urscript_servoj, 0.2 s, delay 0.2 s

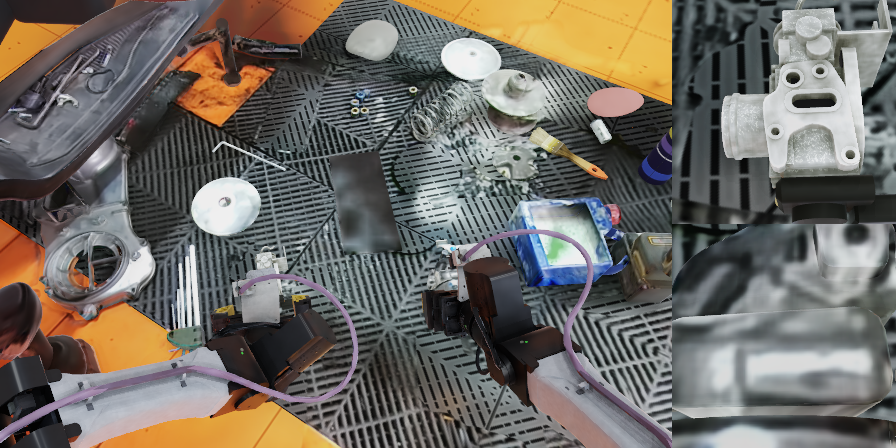R joints 22 78 38 -9 6 8, 330 -196 89, 65 15 -75, 21 -98 -1, 66. L joints -55 94 48 -18 -48 -55, 295 111 84, 78 20 -60, 23 -97 -2, 94. Camera -2 -22 854, 51 3 -86, 6 -100 0
servoj([0.3819, 1.3576, 0.6690, -0.1600, 0.1045, 0.1332]) # right
rq_move(77) # right
servoj([-0.9521, 1.6419, 0.8421, -0.3127, -0.8429, -0.9613]) # left
rq_move(2) # left

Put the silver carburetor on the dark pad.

servoj([0.4504, 1.6241, 0.9301, -0.1495, 0.1942, 0.2080]) # right
rq_move(185) # right
servoj([-0.9521, 1.6419, 0.8421, -0.3114, -0.8429, -0.9613]) # left
rq_move(0) # left
